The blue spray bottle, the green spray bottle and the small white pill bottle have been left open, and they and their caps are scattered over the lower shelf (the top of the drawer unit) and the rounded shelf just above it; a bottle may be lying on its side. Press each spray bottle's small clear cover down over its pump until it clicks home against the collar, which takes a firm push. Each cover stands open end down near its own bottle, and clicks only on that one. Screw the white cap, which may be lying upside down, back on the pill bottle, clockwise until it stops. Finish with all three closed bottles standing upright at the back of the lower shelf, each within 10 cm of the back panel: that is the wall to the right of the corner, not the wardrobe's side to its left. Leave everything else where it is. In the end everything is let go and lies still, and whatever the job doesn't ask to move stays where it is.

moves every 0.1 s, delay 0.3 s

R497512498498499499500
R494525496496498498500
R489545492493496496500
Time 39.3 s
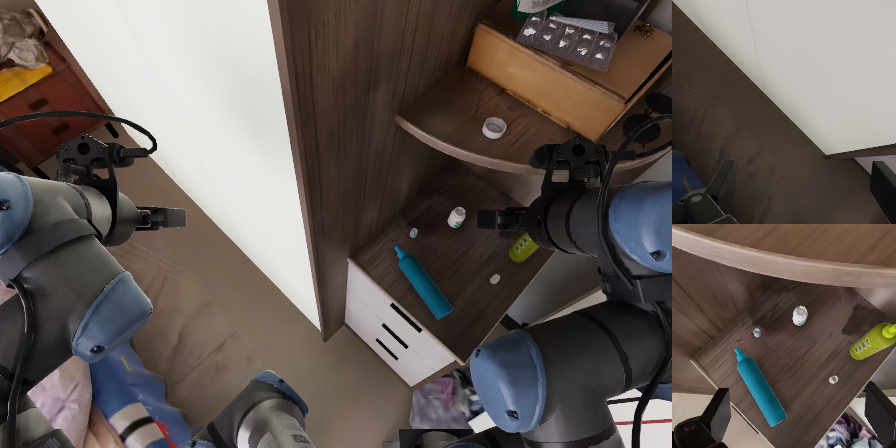C563 R570643325502587550600499498087 L424646327502589546600498500087

R487555489491495496500
R484564488489494495500
R484566488489494495500
R483568489488493495494
R484568489488493496494
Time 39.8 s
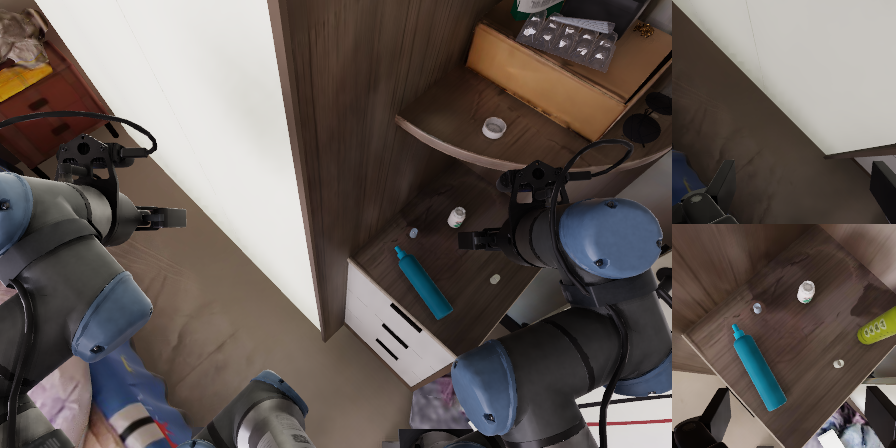C563 R566660322503591541600495503087 L424646327502589546600498500087

R485569491486491496492
R486569492485490496500
R488569496483489497500
R489570497482488497500
R491570503479486499495
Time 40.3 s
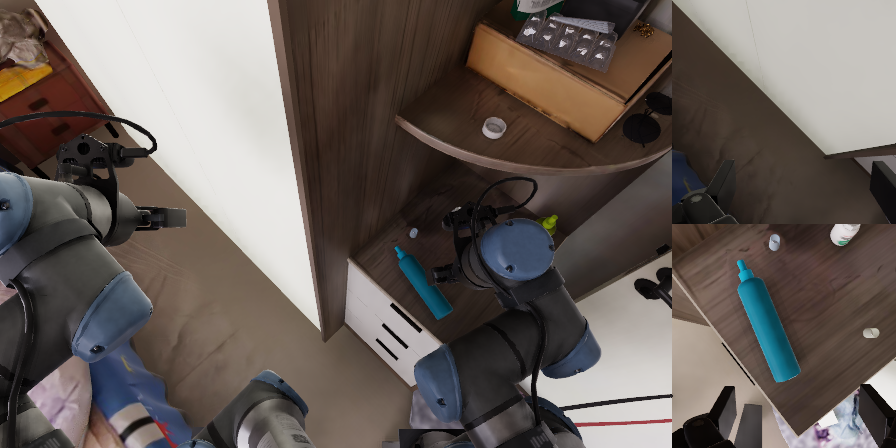C563 R559688318506597525598490515081 L424646327502589546600498500087

R491569507477485500495
R492554522475486503492
R492540532474487504500
R494519538477490505494
R495510536481493505500
